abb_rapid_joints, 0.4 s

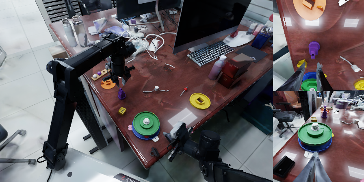R joints 18 85 19 36 -46 -23, 257 -84 51, 33 88 -35, 94 -35 0, 0. L joints -13 124 124 -88 -1 -67, 414 202 107, -1 1 -100, 81 -59 -1, 28. Camera -43 -61 654, 61 24 -75, 36 -93 0
T_ROB_R: MoveAbsJ [18.1,84.6,19.1,36.1,-46.3,-23.2], vmax, fine, tool0;
T_ROB_R: g_MoveTo 0.0;
T_ROB_L: MoveAbsJ [-13.5,124.2,124.0,-87.5,-1.3,-66.8], vmax, fine, tool0;
T_ROB_L: g_MoveTo 27.8;

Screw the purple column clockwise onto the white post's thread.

T_ROB_L: MoveAbsJ [-13.2,123.4,122.2,-85.6,-0.8,-71.0], vmax, fine, tool0;
T_ROB_L: g_MoveTo 27.4;
